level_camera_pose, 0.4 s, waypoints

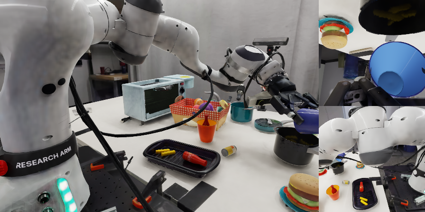R 433 210 530, 21 55 -81, 97 1 25, 74. Camera 360, -1 27 96, 100 4 0
R608552382521555419597501525074

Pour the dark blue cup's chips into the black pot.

R605548379514582444597501525035
